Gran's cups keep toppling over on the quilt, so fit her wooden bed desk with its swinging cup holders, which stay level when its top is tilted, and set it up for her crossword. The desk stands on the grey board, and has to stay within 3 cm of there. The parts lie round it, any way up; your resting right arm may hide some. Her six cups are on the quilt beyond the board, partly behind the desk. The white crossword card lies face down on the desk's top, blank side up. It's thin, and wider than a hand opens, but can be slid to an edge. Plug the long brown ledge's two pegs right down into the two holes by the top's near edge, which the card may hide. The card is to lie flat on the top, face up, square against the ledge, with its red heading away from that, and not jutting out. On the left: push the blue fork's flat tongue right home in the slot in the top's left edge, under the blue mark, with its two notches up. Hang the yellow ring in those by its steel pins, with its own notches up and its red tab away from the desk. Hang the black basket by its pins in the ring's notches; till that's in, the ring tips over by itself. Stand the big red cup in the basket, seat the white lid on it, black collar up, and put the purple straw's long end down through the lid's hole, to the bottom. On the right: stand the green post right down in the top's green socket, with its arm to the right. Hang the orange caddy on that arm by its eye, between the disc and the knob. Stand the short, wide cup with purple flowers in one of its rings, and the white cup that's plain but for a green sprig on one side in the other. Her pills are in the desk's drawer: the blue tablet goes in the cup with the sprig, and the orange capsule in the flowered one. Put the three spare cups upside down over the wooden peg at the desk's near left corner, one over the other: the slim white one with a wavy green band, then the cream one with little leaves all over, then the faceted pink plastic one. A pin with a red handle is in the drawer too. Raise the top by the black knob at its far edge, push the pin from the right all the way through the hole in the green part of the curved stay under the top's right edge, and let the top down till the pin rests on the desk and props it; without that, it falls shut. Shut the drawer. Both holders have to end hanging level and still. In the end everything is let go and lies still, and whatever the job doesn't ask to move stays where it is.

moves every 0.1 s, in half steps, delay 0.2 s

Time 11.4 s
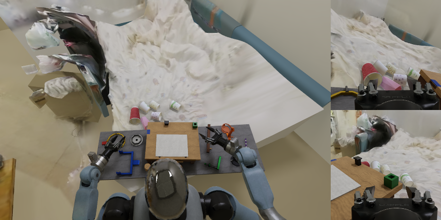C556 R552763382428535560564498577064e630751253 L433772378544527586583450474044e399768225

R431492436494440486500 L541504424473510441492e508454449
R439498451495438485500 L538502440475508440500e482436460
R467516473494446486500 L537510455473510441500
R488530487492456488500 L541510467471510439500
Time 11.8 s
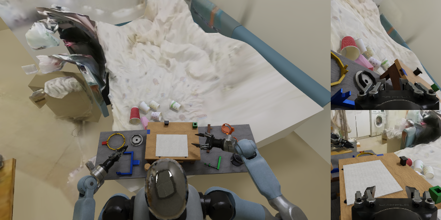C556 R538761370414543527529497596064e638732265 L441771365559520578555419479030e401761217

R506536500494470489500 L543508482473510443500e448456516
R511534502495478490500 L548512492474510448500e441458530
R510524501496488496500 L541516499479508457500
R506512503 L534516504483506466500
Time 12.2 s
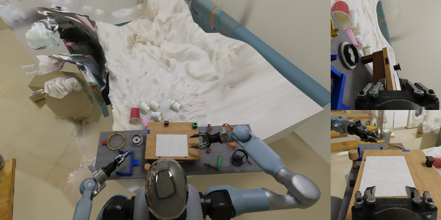C556 R537766367413549503503499600064e642707284 L450770361570506571515401493030e393753217

R503506500 L519508506492504482500e466482529
L507506501e474478517
L501506499
L499504499
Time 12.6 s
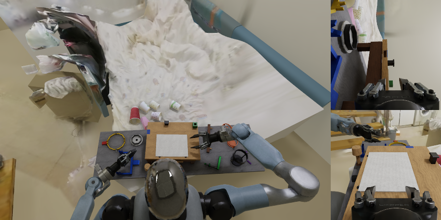C556 R537767368413549501501500600064e640702289 L455772361573500569500400499030e387750222

hold
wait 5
R497510500
R496520499
R497516497
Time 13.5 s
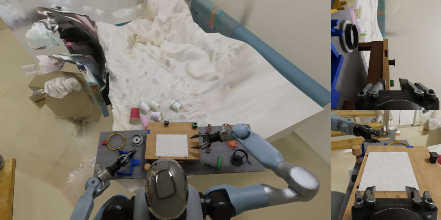C556 R537768368413549501501500600064e640702289 L454772361573500569500400500030e386749223

R499514499
R497514500
R496518499
R497516500
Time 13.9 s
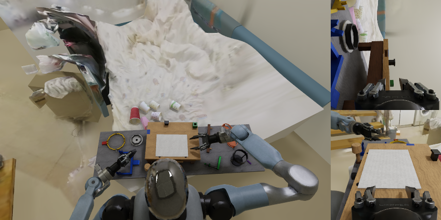C556 R537771367413549501501500600064e640701291 L454772361573500569500400500030e386749223

R500516500
R500512500
R500510500
R500508500
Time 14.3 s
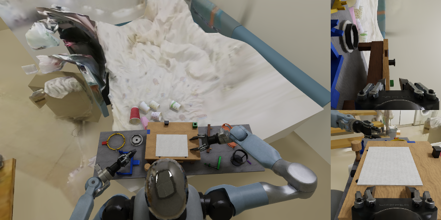C556 R537774367413549501501500600064e640700292 L454772361573500569500400500030e386749223

R500506500
R501506501
R501506501
R501506501
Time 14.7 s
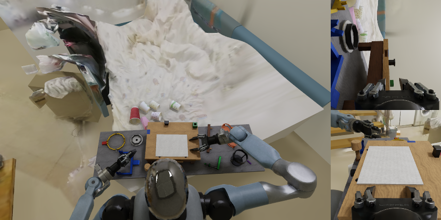C556 R536774367413549501501500600064e640700292 L454772361573500569500400500030e386749223

R501506501
R501506501
R503506500
R503506500
R503506500
R503506500
R503506500
R501504501
R501504501
R497502500
R492498500
R477498501
R466498499
R459498495
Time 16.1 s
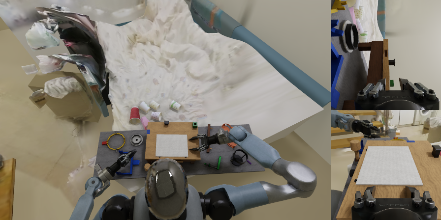C556 R535774368413549502502499600064e639699294 L454772361573500569500400500030e386749223

R457498494
R457498494
R459498495
R459498495
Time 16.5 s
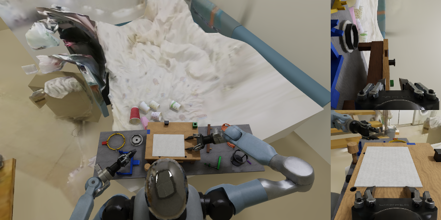C556 R527774368413550502502499600064e637695300 L454772361573500569500400500030e386749223

R459498495
R457498494
R457498494
R459500492
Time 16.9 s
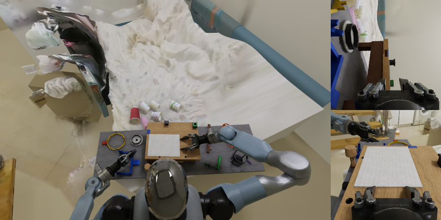C556 R520774369413550502502499600064e635692305 L454772361573500569500400500030e386749223

R460500494
R459498495
R459498495
R485470492
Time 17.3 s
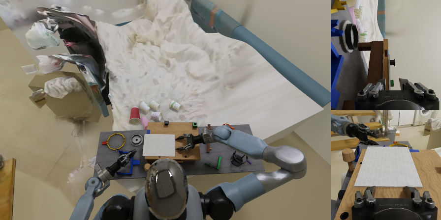C556 R512774369413550502502499600064e632690309 L454772361573500569500400500030e386749223

R512440492
R511446502
R501476501
R496492496
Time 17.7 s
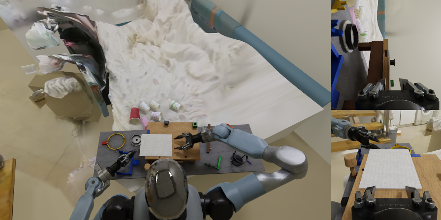C556 R513768368413550502502500600064e632689308 L454772361573500569500400500030e386749223

R496494496
R496494499
R496494499
R496494499
R496494499
R496494499
R496494499
R497494497
R499496499
hold
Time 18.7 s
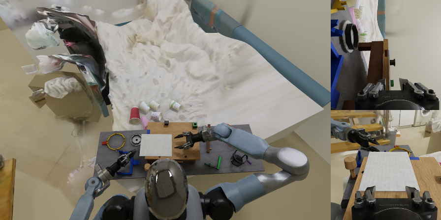C556 R512767368413550501502500600064e633689307 L454772361573500569500400500030e386749223

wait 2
L520502520
L536504540
L546500544e450492571
L543498539e447482571
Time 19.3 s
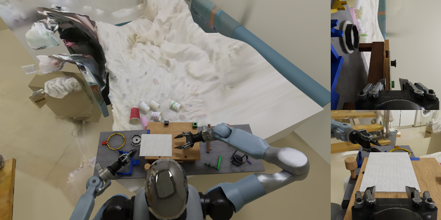C556 R512767368413550501501500600064e633689307 L458773366572500569500400500030e383750228

L529502518
L519500512
L516498515e482492529
L512498511500500500470e483488525
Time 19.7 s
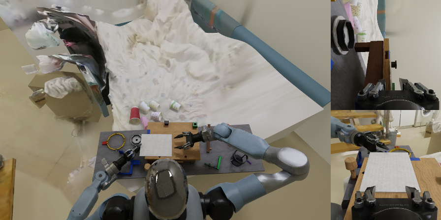C556 R512767368413550501501500600064e633689307 L463773370573500569500400500030e378749236

L507500501500502500470
L503500500500500500481
hold
hold
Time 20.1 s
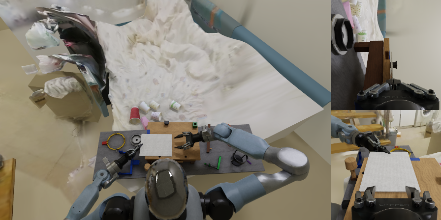C556 R512767368413550501501500600064e633689307 L464773372573500569501400500003e376748239

hold
L501482499
L501468499
L500460500
L500460500e486470504
L501476499e489476506
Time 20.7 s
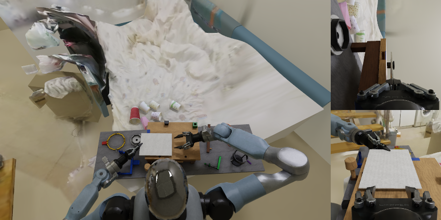C556 R512767368413550501501500600064e633689307 L464768372572501569501400500003e375746239

L503492497
hold
hold
hold
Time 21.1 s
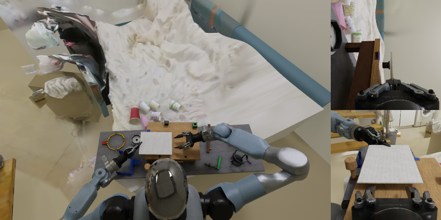C556 R512767368413550501501500600064e633689307 L464765372573501569501400500003e374743238

L487486499504500504498
L474474499509498508498
L455454500518496516498
L442442499524496521498e512480463
L431424505528494528498e511478464
L430420507530494532498
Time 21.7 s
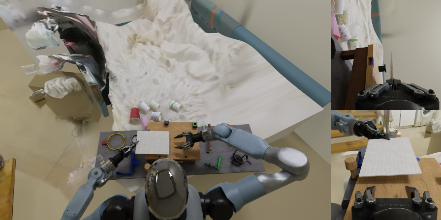C556 R512767368413550501501500600064e633689307 L456757371571500570511401489003e376741234

L433412512534494534498
L434408516536492535498
L445402529540492539498e491484508
L454398537545492543498e479476524
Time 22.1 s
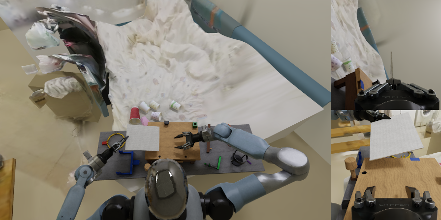C556 R512767368413550501501500600064e633689307 L444741373569500573535412468003e377740230

L481416545544492550498
L496426553545490551498
L526454555545494554498
L541480556543496557498
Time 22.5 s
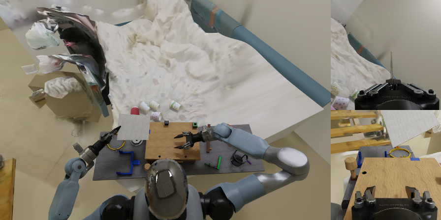C556 R512767368413550501501500600064e633689307 L438724382564499577563443447003e373736236

L558518549537498557498
L563538546534498558498
L564562536529498555498
L561572531526498552498
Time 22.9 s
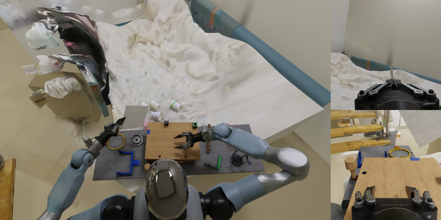C556 R512767368413550501501500600064e633689307 L448725394560502580580492440003e367728250

L558582522521500548498
L556586518521500546498
L548590516519500544498
L546594512516500542498
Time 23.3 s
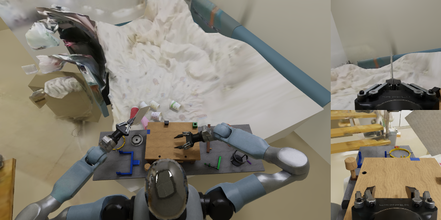C556 R512767368413550501501500600064e633689307 L460741400556509582575537445003e363716268

L536582508512498535498
L529572504509500529498
L513540501505500515498
L501518501
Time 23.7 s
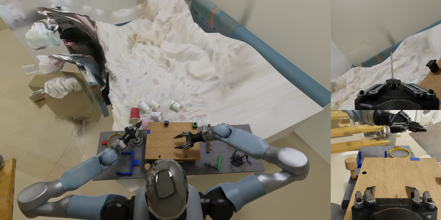C556 R512767368413550501501500600064e633689307 L466754402553513584564558450003e363709281

L495504503
L496502502
hold
hold
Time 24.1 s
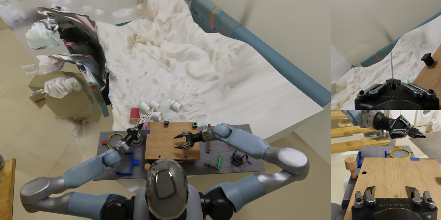C556 R512767368413550501501500600064e633689307 L467756401554514583563559449003e363709282

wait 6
L508482491503508497498
L517462481503514494498
L517440469507520490498
L520422456511526488498
L510418447513526488498
L502414440515528486498
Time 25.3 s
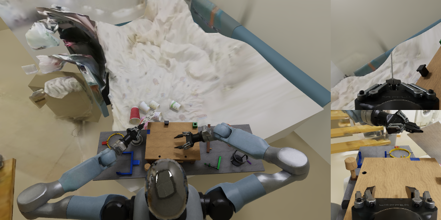C556 R512767368413550501501500600064e633689307 L470747395566508575559557442003e363712274

R491480513507496504500 L493418432515530486498
R482462529516492509500 L484420434518530486498
R476438545521486516465 L471428431519532485498
R475426555524482519465 L464436430517536483498
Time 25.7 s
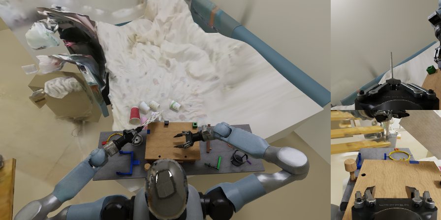C556 R510762371411546502499494600064e632688309 L471731380581494558550558436003e363719261

R478414564525480520475 L451454440517540483498
R481410563522478520492 L448470450517544483498
R488406564523472523500 L452494473511536488498
R491404564524468527500 L459492477509536487498e512604546
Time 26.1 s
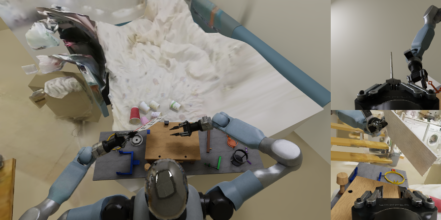C556 R505742381405530491483475595030e625687320 L463721365593478529537560429003e365727259

R494428554531468531500 L474490487509526490498e515598537
R495454539539466535500 L486490498508514494498e517584526
R497492516533474529500e485598553 L495488506
R495512509528482523500e506646529 L499492501
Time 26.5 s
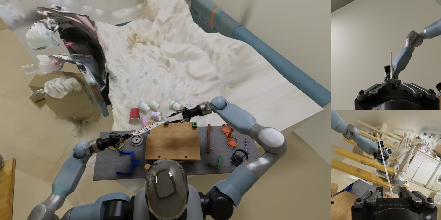C556 R503728389405513471469448580029e619695332 L459721363595472516530562427003e366738263

R500508503514492515500 Le511534499
R499496507503500508500 Le511534499
L500494500
L500496500
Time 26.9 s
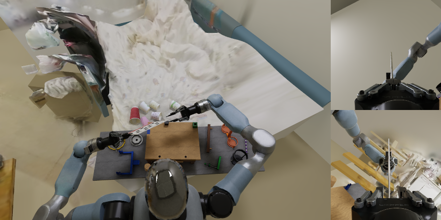C556 R502729389406508467469438572029e618708337 L459721363595472516531562427003e368743263

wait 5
R484504494
R468506490
R468506485499496501500e493528507
R472504486e496536507
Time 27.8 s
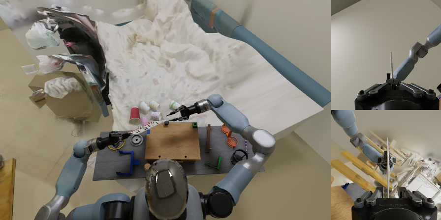C556 R500730389406508468470438572029e618709337 L459720363595472516530562428003e368744263

R477502490
R480500490
R482500490
R484500491e500532500
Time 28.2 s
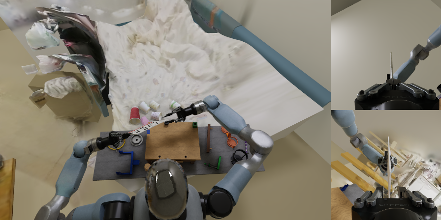C556 R496730388406507467470438572029e617714338 L459720363595472516530562428003e368744263

R484502491e500538500
R484498491
R487500494
R491500495500498500471
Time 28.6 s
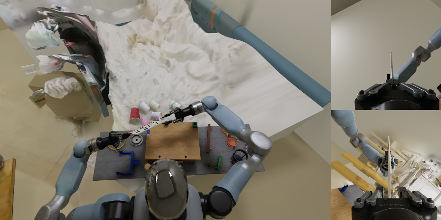C556 R493731387406507467470438572029e617717338 L459720363595472516530562428003e368744263

R496500496500500500471e500512500
R497500497500500500481e501512499
hold
hold
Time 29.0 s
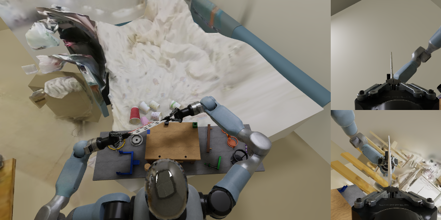C556 R492731386406508467470438572003e616718338 L459720363595472516530562428003e368744263

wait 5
L500500500500500500515
L500500500500500500515
L500500500500502500512
hold
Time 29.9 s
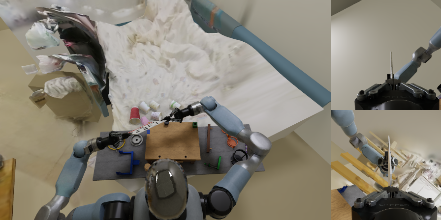C556 R492730386406507467470438572003e616719338 L458720363595472516531562428013e368744263

hold
hold
hold
L471510496
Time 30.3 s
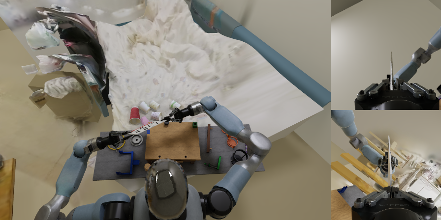C556 R492730386406507467470438572003e616719338 L459720363595472515530562428016e368745263

L444518490
L427524494e524552476
L426524493e533570478
R514494491512510495498e531500469 L452510500
R527484481526520489498e559490434 L480498504
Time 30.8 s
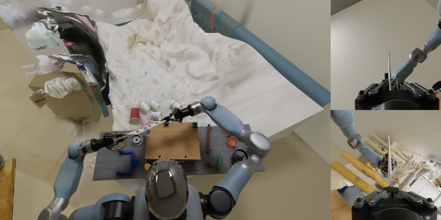C556 R492731386406509468470437572003e620718334 L446724360595472514529562427016e371750261

R550474465542528486498 Le516530501
R558478450552532484498 Le518536500
R572498441556532486498
R574518435557530484498
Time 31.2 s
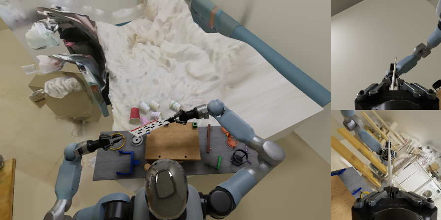C556 R502729384403524492476423559003e630716318 L444725361595472515530562427016e373755260

R562534443546524488498
R547538451535518491498 Le511518499
R542546459529516494498 Le513520501
R545550465525516496498
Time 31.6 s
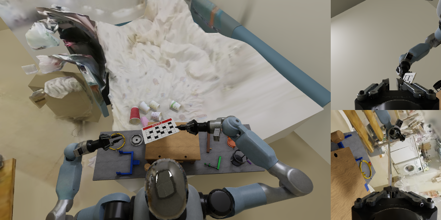C556 R516734375407530521477408532003e641714288 L444724361595472515530562427016e375758261

R546562463527516497498
R549570466530518497498
R545576465525518499498
R539572468523516502498e486504423
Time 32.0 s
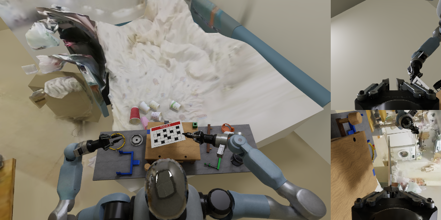C556 R527745371412526539477404513003e641712267 L444724361595472515530562427016e376760261

R530558476516512503498e488514444
R523540486513512504498 Le507510498
R512520492507508501498 Le507510498
R504510496
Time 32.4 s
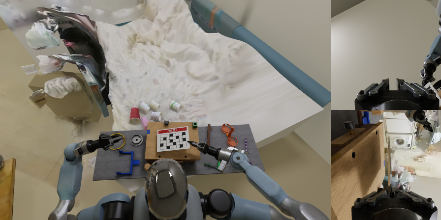C556 R533757366416519551478402500003e640711254 L444724361595472515530562427016e376760261

hold
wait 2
R503510497
R503518494
R504520496
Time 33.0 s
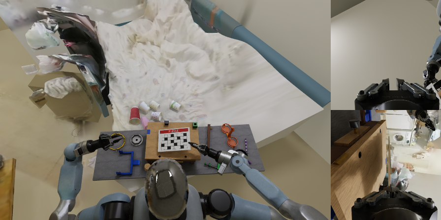C556 R534758365417519552479402500003e639711253 L444724361595472515530562427016e376761261

R503514497
R503512500
R501514501e500514503
R501518501e502514504
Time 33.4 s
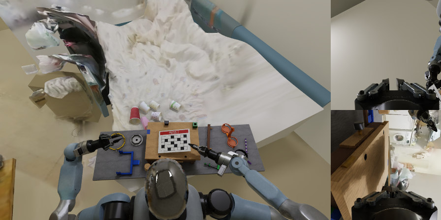C556 R534761364417519552479402501003e639711253 L444724361595472515530562427016e376761261

R501516501
R501508501
hold
hold
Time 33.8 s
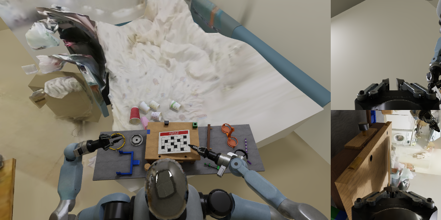C556 R534764364417519552479402501003e639712254 L444724361595472515530562427016e376761261

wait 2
R501500501500500500514
R501500501500500500508
R499500501500500500506
hold
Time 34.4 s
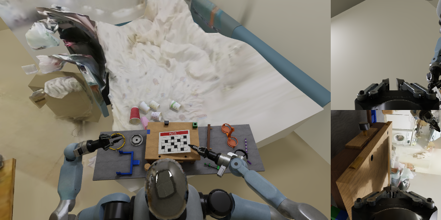C556 R534764365417519552478402501011e639712254 L444724361595472515530562427016e376761261

hold
hold
R500504500496494486500 L525500511500496508500
R499510499493490472500 L549500523502492515500
R496500502495488469523 L581498527508492524500
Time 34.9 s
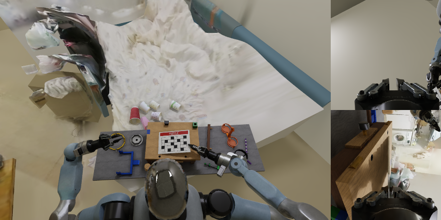C556 R534766365417524551474403503011e640712255 L445725362595474517530562428016e376760262

R493500499494488468523 L599504530513490528500
R493502499495486466517 L613508521519490527522e505514534
R491500498497486468505 L618514515524490527522e515530537
R494502500494486468500 L619518508530492524516
